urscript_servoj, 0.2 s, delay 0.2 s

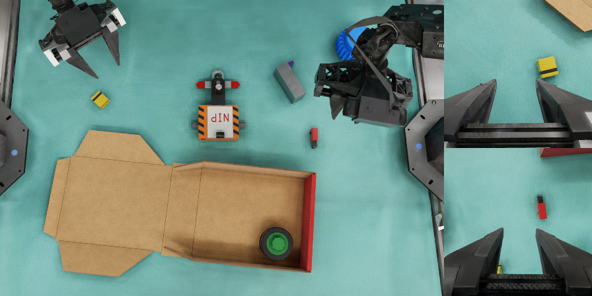R joints -28 -9 44 23 64 -118, 49 -232 103, -36 5 -93, 20 98 -3, 35. L joints 56 10 37 -38 64 135, 163 221 64, -49 -34 -80, -58 82 0, 43. Camera -160 13 786, 22 -2 -98, -1 -100 2
servoj([-0.4966, -0.1546, 0.7715, 0.3980, 1.1232, -2.0677]) # right
rq_move(121) # right
servoj([0.9776, 0.1729, 0.6418, -0.6680, 1.1195, 2.3507]) # left
rq_move(87) # left

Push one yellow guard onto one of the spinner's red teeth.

servoj([-0.7644, -0.0381, 0.7280, 0.3845, 1.2298, -2.4097]) # right
rq_move(116) # right
servoj([1.0856, 0.1140, 0.7798, -0.7622, 1.1098, 2.4267]) # left
rq_move(85) # left
